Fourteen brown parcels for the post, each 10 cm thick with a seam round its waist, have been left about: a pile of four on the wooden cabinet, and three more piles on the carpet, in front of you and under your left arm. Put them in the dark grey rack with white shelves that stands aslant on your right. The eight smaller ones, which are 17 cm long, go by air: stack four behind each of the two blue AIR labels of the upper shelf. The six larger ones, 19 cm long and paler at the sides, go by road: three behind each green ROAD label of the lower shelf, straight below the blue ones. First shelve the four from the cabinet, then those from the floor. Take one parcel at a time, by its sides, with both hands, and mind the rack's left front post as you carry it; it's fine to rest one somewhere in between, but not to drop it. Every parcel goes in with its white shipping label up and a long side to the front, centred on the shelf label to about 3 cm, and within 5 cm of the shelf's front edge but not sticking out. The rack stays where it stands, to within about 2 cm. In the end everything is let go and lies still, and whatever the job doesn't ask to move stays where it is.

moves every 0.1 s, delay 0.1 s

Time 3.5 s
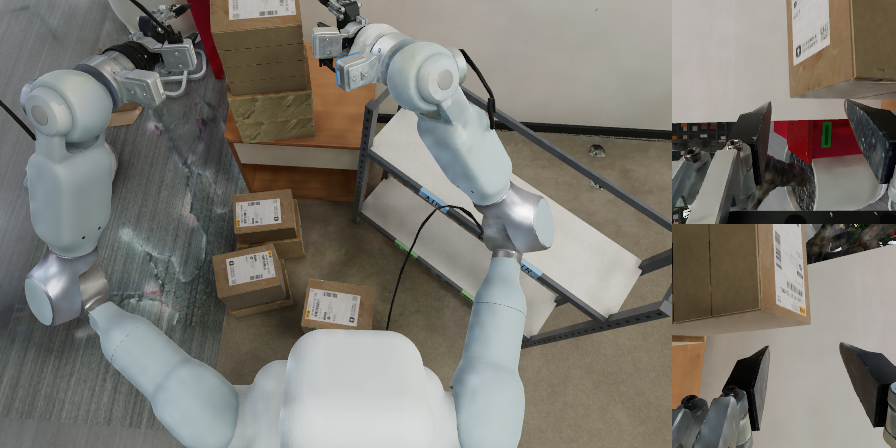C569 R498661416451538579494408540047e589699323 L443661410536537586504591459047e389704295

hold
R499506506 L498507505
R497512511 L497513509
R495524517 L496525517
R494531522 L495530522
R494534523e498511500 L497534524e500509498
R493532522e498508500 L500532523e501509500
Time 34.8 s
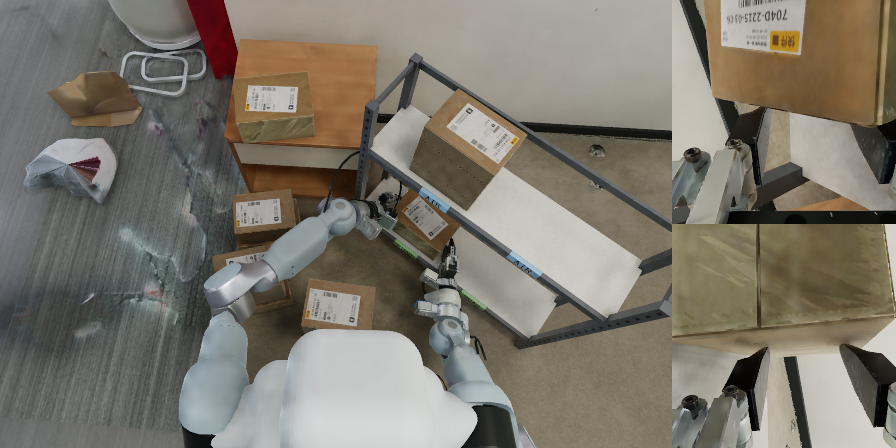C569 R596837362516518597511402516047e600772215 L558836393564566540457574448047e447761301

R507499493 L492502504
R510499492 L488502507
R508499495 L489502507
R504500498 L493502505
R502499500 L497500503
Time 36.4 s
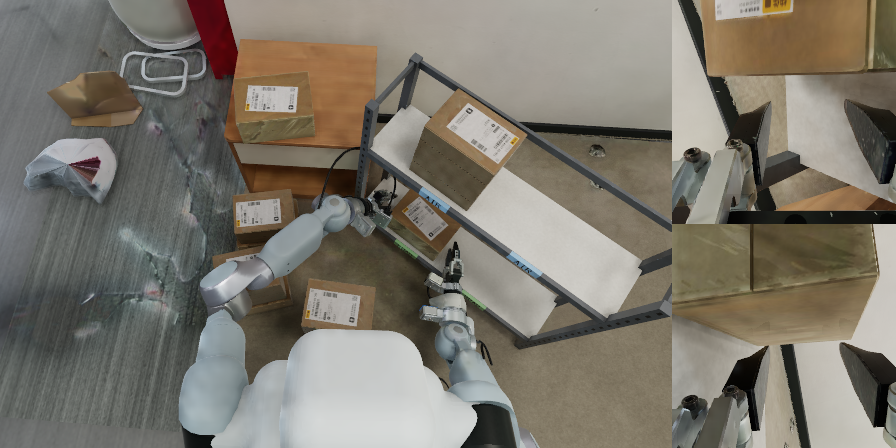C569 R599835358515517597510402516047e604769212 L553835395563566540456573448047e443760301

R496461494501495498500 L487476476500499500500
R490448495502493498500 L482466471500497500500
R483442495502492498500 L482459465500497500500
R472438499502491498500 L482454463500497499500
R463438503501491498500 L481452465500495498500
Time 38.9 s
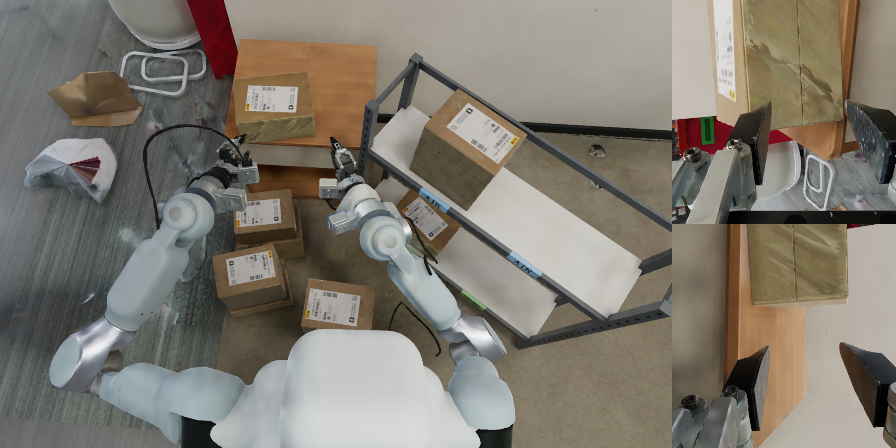C569 R504748399466527590495404526047e587773274 L449749399523550584504586448047e385740263

R493490518 L475492507501497501500e500502497
R495493512 L482495505501497500500
R498498506 L493499502
R498499502e502496506 L498502500
Re503496505 L501502499
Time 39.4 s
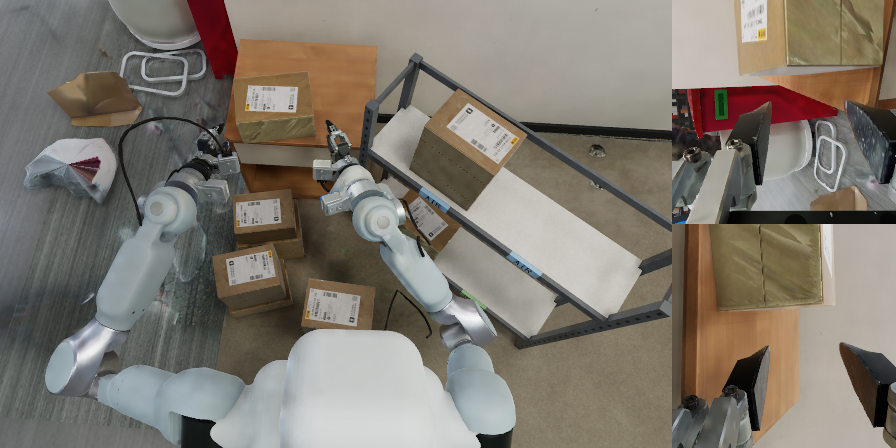C569 R502745406467529590495404529047e582770283 L439745403519547586505587451047e384739262

L501502499
L501502499
L501502500
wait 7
R499502507 L498503507
R498505515 L497505514
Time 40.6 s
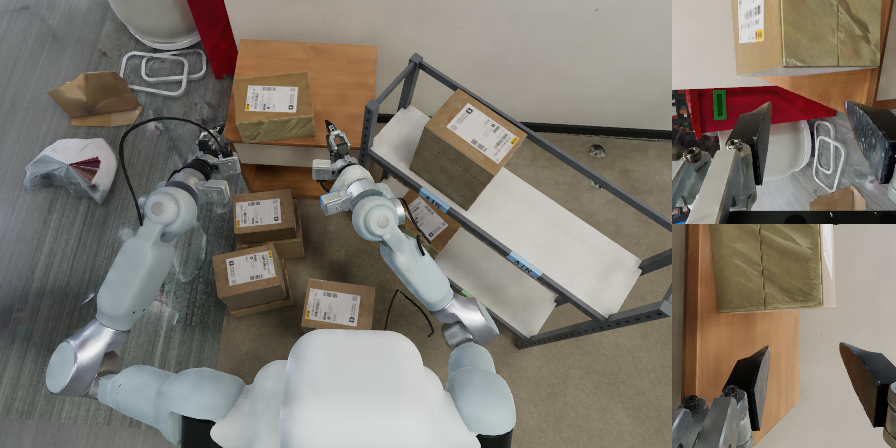C569 R501745407467529590495404529047e583769284 L439746403519547586505587451047e384739263

R497510526 L496510525
R497513534 L495512534
R496515536e495487520 L495513535
R494515534e497484522 L495512534
R494512527 L499510529
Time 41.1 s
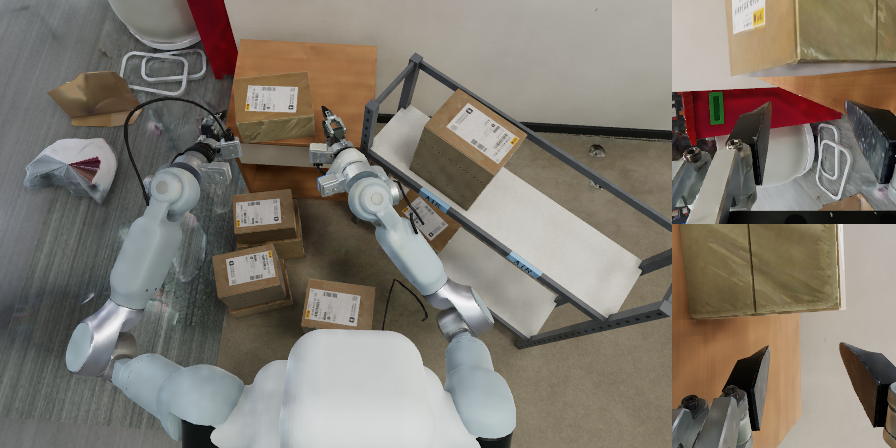C569 R499749421467528590496404528047e579766290 L438751417519547586504587451047e390743272

R491511521 L502509523
R488507513 L505505516
R488505508e499490512 L507503511
R488502502e503489512 L510500506
R490501500 L511500502
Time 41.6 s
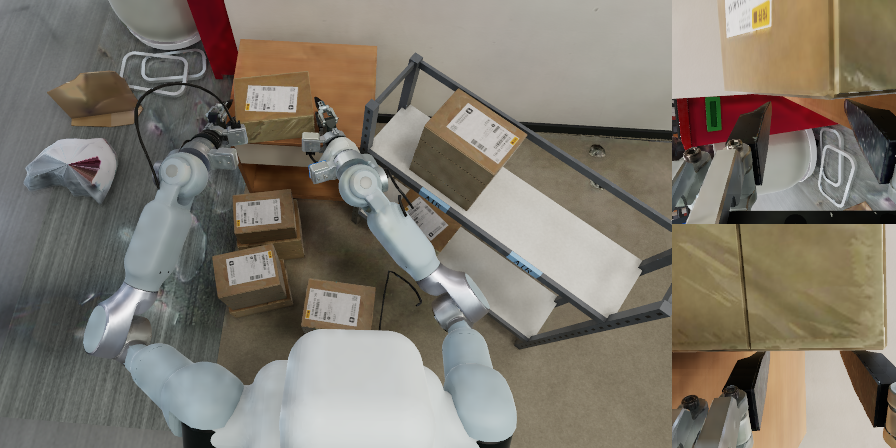C569 R494753429467529590496404529047e577761296 L441754426519548586505587451047e395745280

R490501499 L510499501
R490499499 L511498500
R491493498 L510492500
R492487497e504490510 L510486499
R492479497e505487512 L510479499
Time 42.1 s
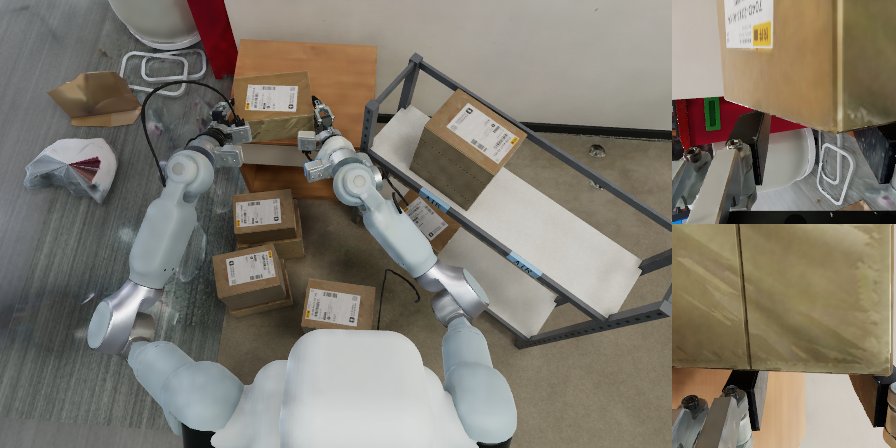C569 R493752430469529590495405530047e576759299 L442753427517548586505587450047e397745282

R492474496 L510475499
R491482495 L508482499
R491491495 L508491499
R491497496 L509497498
R492497496 L509497498
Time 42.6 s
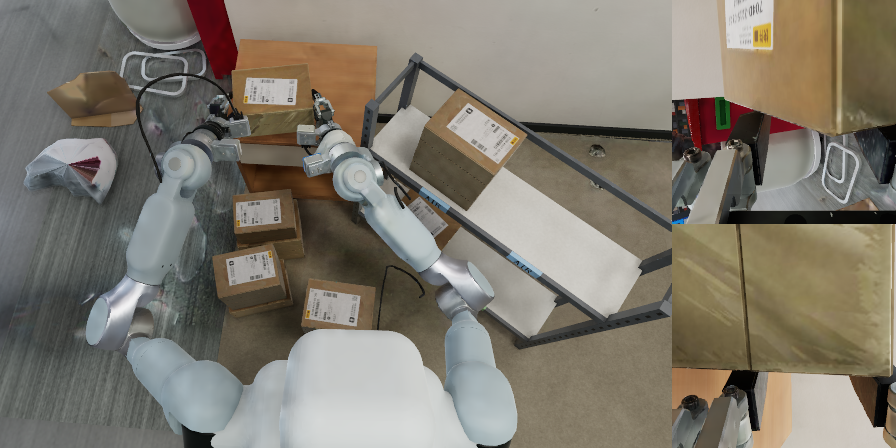C569 R493746430469529591495404529047e579756301 L442747427517548586505587451047e396743283

R492497496 L509497498
R492497496 L509497498
R493497497 L509497498
R493498497 L509497498
R493498497 L509498498
R493498497 L508498499
R493498497 L508498499
R493498497 L508498498
R493498497 L508498498
R493498497 L509498499
R494496488500498501500 L510496491500503499500
R496494479500496501500 L512494484500504499500
R500491463500494503500 L516491471500506500500
R504489451500492504500 L519490460501507500500
R507488439500490505500 L523489451501508500500
R510488432500490505500 L527490446501509500500
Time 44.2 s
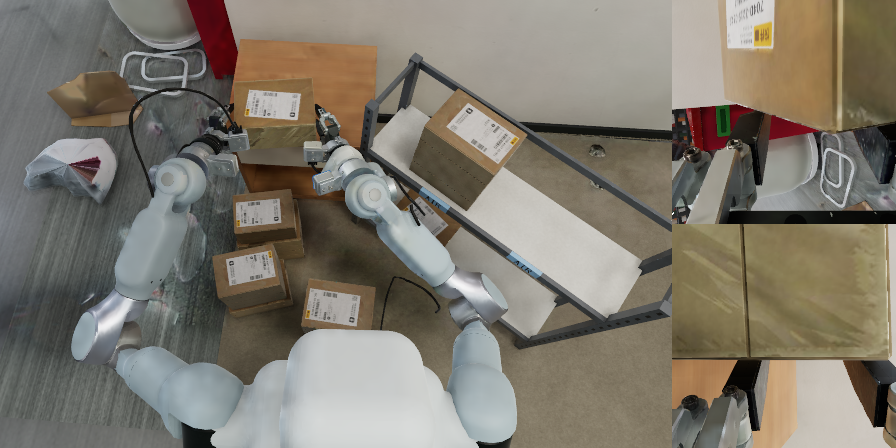C569 R495744414461529588497405530047e588760293 L445744414522549585502586450047e390742275

R514494430501491505500 L531496446501510500500
R516499430501492505500e532519444 L533502447501510500500
R520510434501495504500e529518436 L538512449500511500500
R523517437501497504500 L541518452500512500500
R528525442500499503500 L546527456500513499500
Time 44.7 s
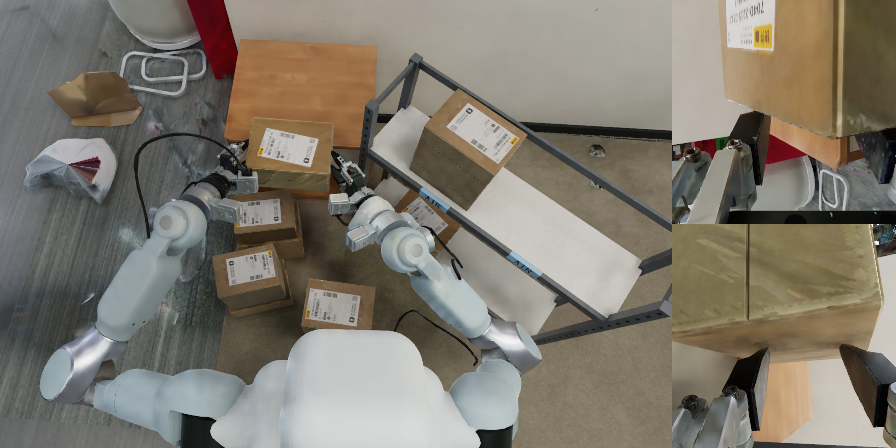C569 R506746382451524584501404529047e606767266 L457746390534548581495587451047e382738257

R531529446500500502500 L549531460500513499500
R535534452500502501500 L553535465499513499500
R539536457500504501500e527478425 L558538469499513498500
R543538464499506501500e521473431 L562539474499513498500e518528502
R546539468499508500500 L565539477498514498500
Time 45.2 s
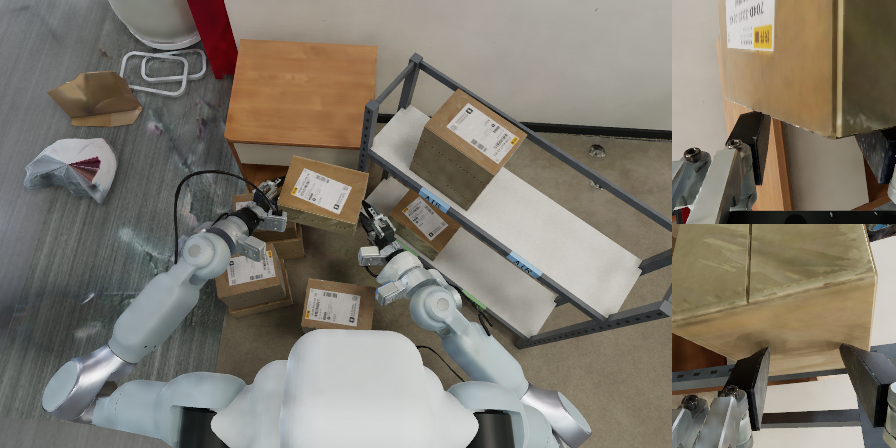C569 R525762358455522587506404527047e622760229 L479763374548547574486587453047e384743251

R548537475499509499500 L567538483498514498500
R550537480499509499500 L568538488499513498500
R552536487500510499500 L570536493499513498500
R551536491499511498500 L569536497498513498500
R550533499499511498500 L568534504498512498500
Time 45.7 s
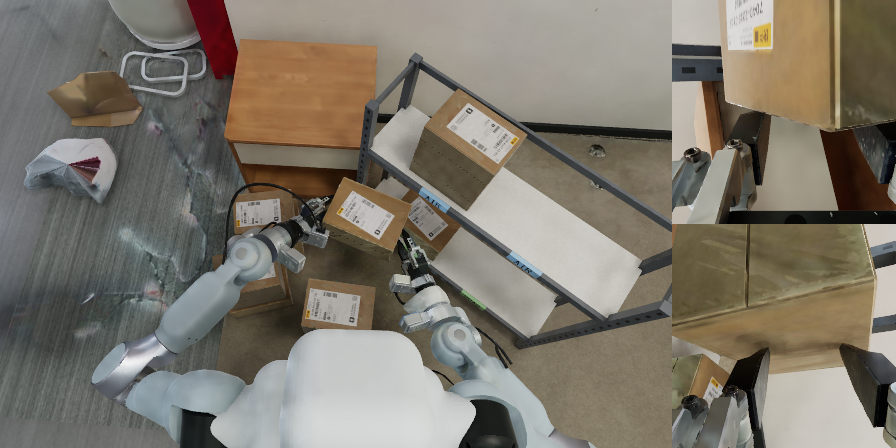C569 R552781348473523593511404527047e627747207 L509781371562547563478587456047e399759259

R550532505500511499500 L568534509499511499500
R549530512500511498500 L566532516499510500500
R545530517499511498500 L563532520499509500500
R543526523500511499500 L560529526500508500500
R541525526500510499500 L558529527500507500500
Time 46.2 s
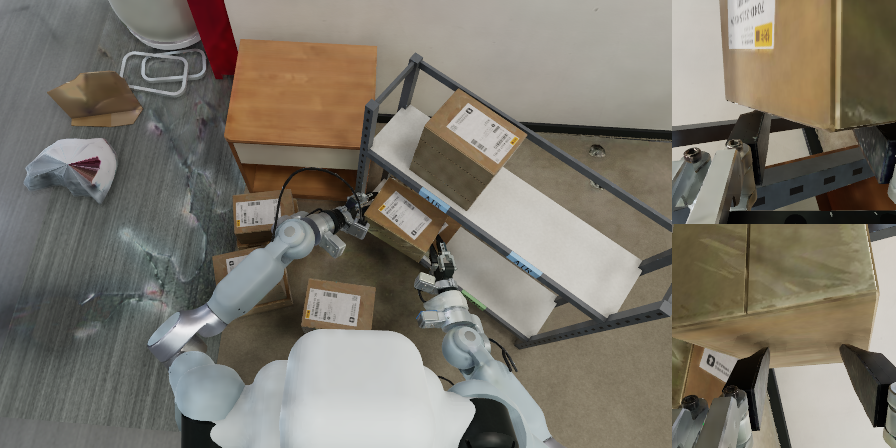C569 R577797352494525597515405526047e622749203 L539797382570548553472587460047e421768276

R535520525501508498500 L550525524500506500500
R529517523501507498500 L543522519499505501500
R520512517500505499500 L533516512499504501500
R514507513500503500500 L526511507500504500500
R505507507e492508502 L517511500500503500500
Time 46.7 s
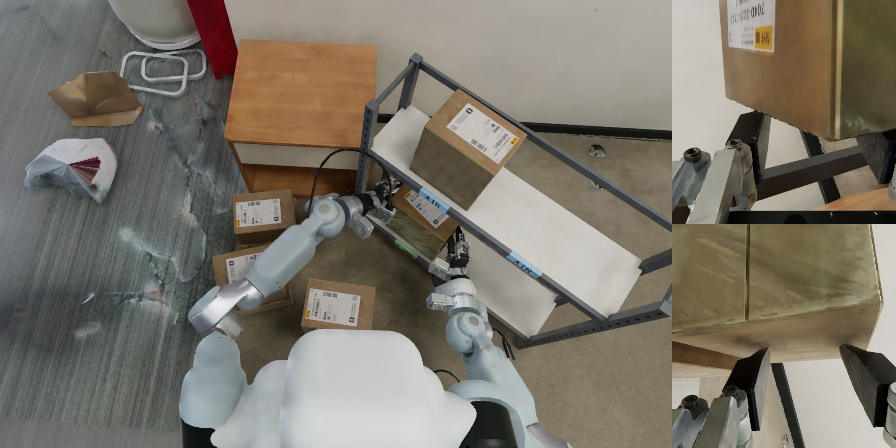C569 R593807361508526596517404524047e617758207 L558807395572548549468587462047e440768290

R500509504e491508500 L511512495
R498508502 L509512493e498496505
R499506502 L509509492e497495506
R497502501 L506506493
R497501500 L505504494
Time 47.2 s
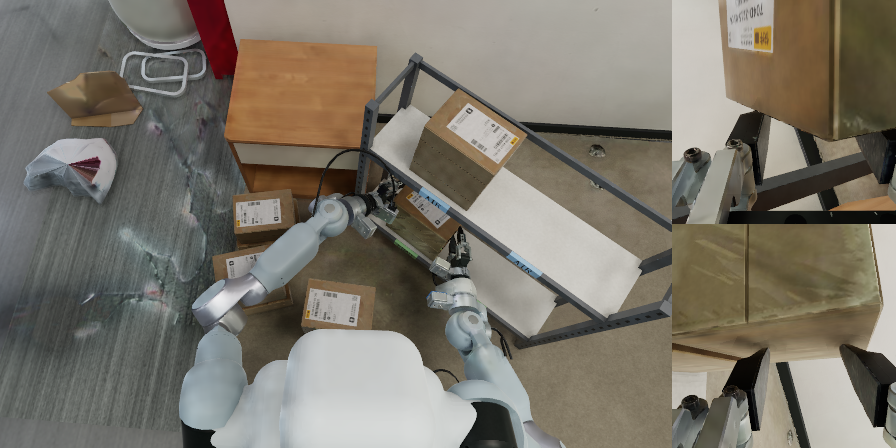C569 R595812362509526596518405524047e614760208 L559812396573548549468587462047e441766293

R501500497 L502503497
R505500493 L498503500
R509499492 L494502503e493492507
R512499492 L489502508e491491508
R511500495 L489503508
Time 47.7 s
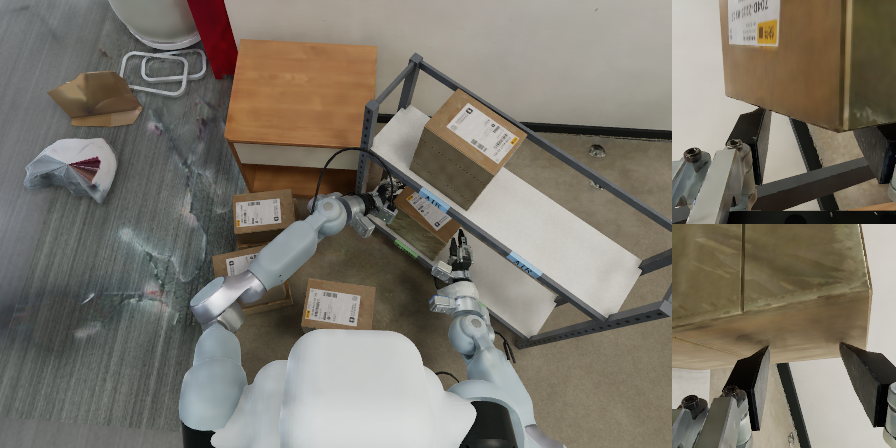C569 R596812360507525597518405523047e615759206 L559812396574548547468587462047e440765294

R507501498 L493504504
R505500500 L497503501
R504500500 L496503502
R504500500 L497502501
R503501500 L498501501
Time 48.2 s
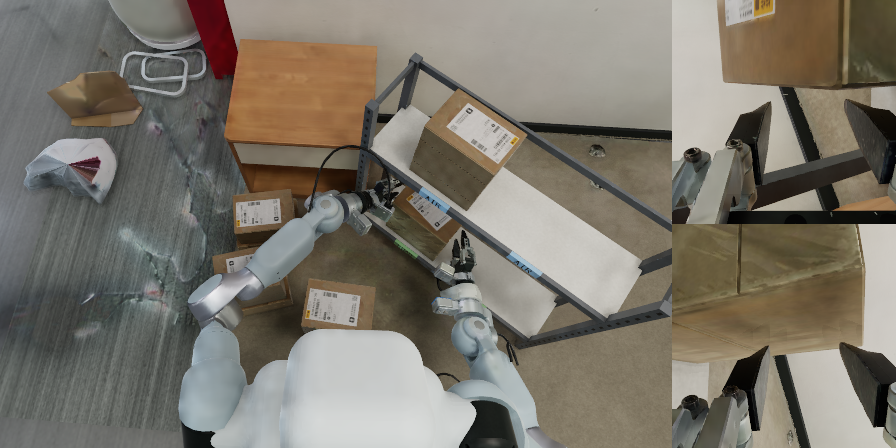C569 R597812359508525597518404523047e616757205 L558813397574548547467587462047e439764295

R503501500
R502501500
hold
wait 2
R501498497 L495495496499498498500
R501495494500498501500 L490490491498497497500
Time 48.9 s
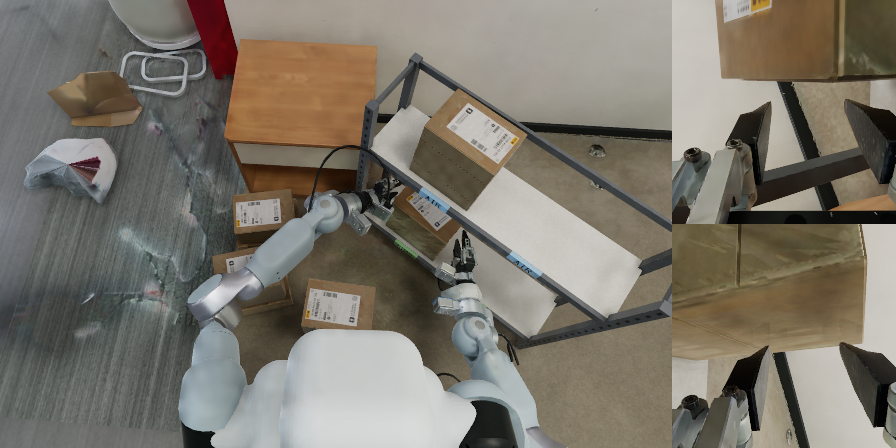C569 R598812359508525596517404524047e617756205 L557812397574548548468587462047e438764294

R501490489499496503500 L483479482495494494500
R501486485499496504500 L479469476494491491500
R500482480499494506500 L474459469493488487500
R498480476499493507500 L471454463492487485500
R498477475500493506500 L468450461492487485500
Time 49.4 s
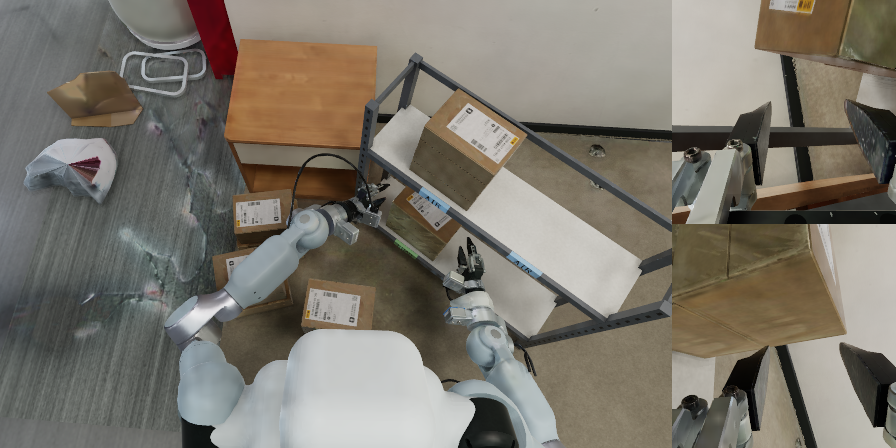C569 R599806351499527596523406527047e622747199 L544801387571544555488584448047e425768281

R494477474500492507500 L467449462492488484500
R492477473501491506500 L464449465494489483500
R489477472502491506500 L460452468496489483500
R485479469502490506500 L455456470498490483500
R482478468502489505500 L453459470499491483500
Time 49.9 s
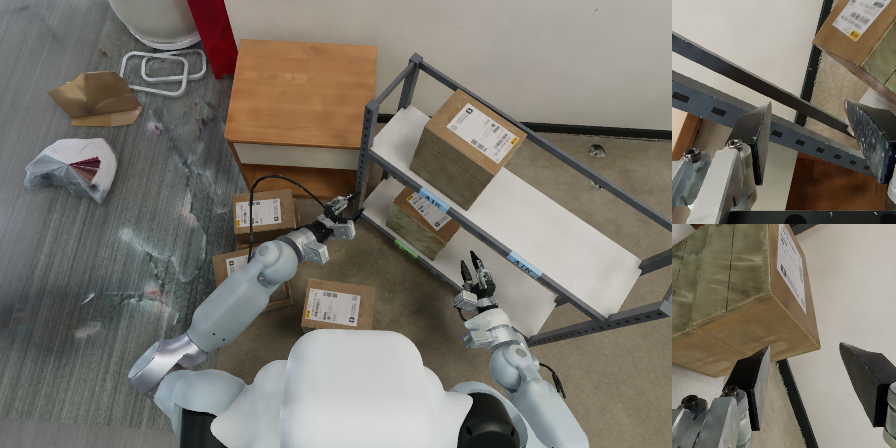C569 R595795337481524595529409529047e628729191 L523778371569532565525574438047e409767255

R479479467503489504500 L451465468503492486500
R476479466504488503500 L452469466506493488500
R475482466504488502500 L457479463507494491500
R475483467504488501500 L461485462509495494500
R473484468504488500500 L466492458510496497500
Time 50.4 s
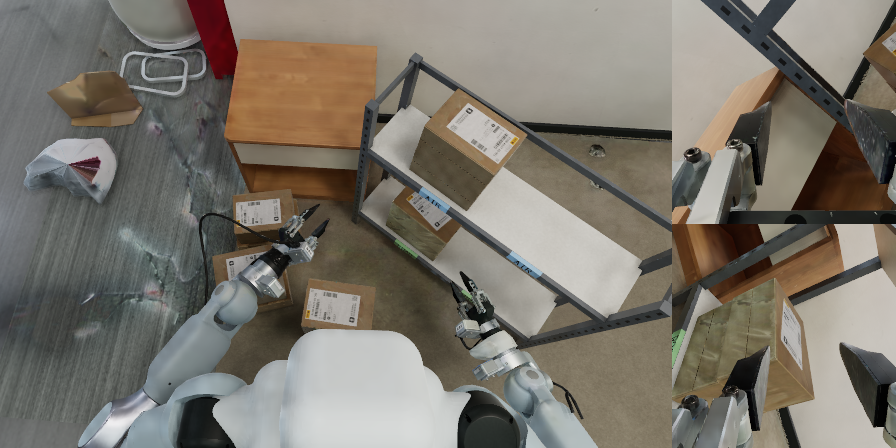C569 R583785320459516590527408529047e629715185 L498761355565509576549571449047e395754225

R471485468505488500500 L469497456511496500500
R468486467505488500500 L474502451511498504500
R467488467505488499500 L476506448511500507500
R464489467506488498500 L481510446510502511500
R462490467506488497500 L484515444509503514500
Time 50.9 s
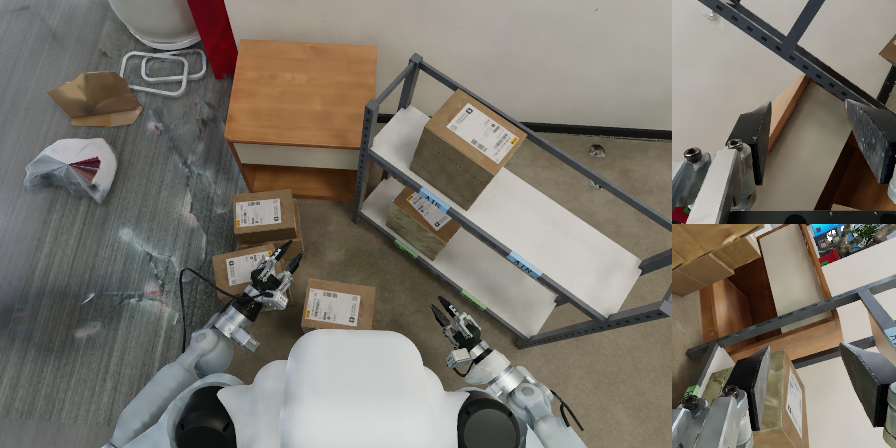C569 R566778304440510579517405525047e627708181 L484759331562494578546583469047e390732201

R459492468506488497500e506490505 L488517442507506516500
R459493470506489497500e508492508 L490520442506508517500
R459495471505489497500 L494520444505509517500e509457476
R460494473505490498500 L496523446503509517500
R466494479505492498500 L498519455503508514500
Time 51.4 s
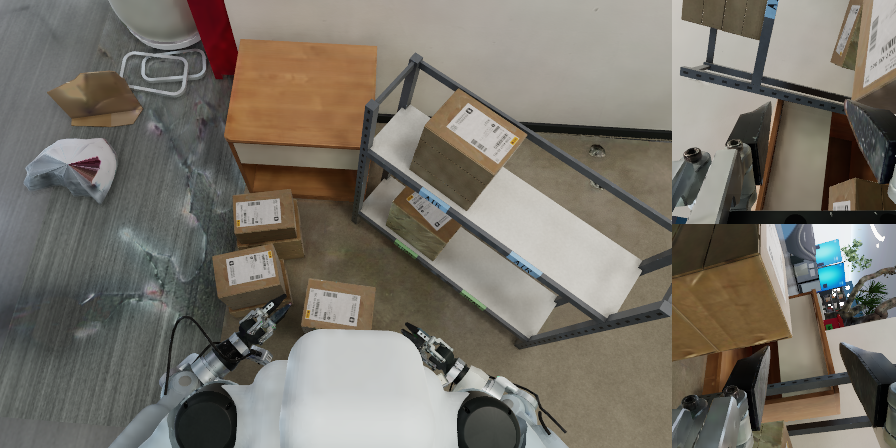C569 R545776288425508566504401517047e628705182 L480768301574504567514597479047e392710187

R472495484504494498500 L499516464502506512500
R480496489502496499500 L499511475501504508500
R486497493501497500500 L500506483500503505500
R493498497 L500503493500502503500
R497498500
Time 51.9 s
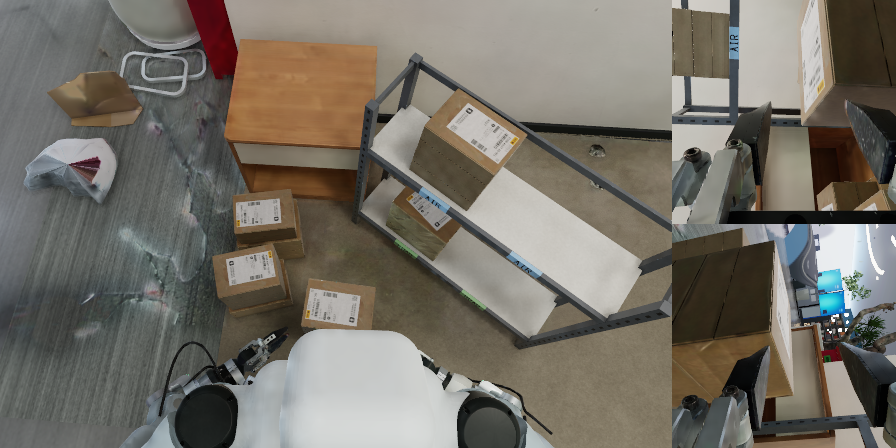C569 R534774281420507559500401512047e629706182 L479775287579514560496598482047e394700183

R499498500
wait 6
R500505506 L501505506
R501511512 L501510512
R503520520 L502519520
R503526525 L502525526
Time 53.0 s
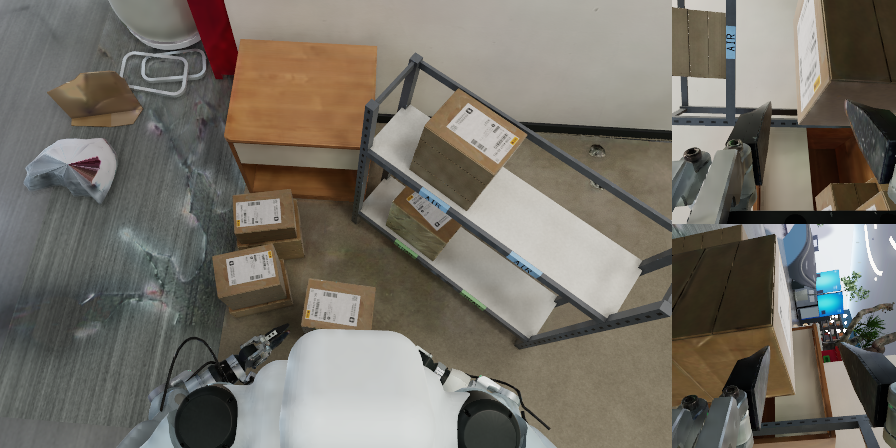C569 R534777285420507559500401512047e629710184 L480777290579515560496598482047e393704185

R502527527 L503526528
R501526527 L505525527
R498521522 L507520522
R496518518 L508516517
R492512512 L509511511
